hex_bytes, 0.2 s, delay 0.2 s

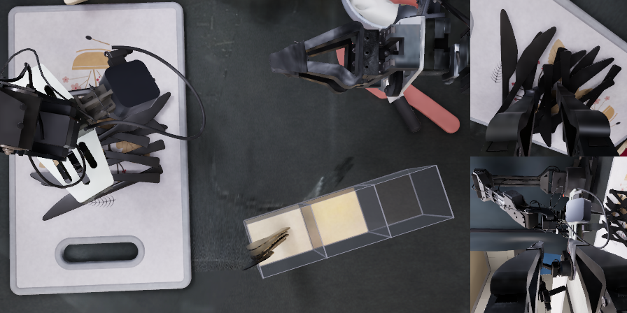R 53 485 122, -100 5 6, 5 99 9, 25. L -179 670 60, 0 100 1, -54 0 84, 19. Camera 709, 2 100 7, 100 -2 0

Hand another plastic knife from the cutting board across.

8447FF81684083A86E96E800800800800800800B30
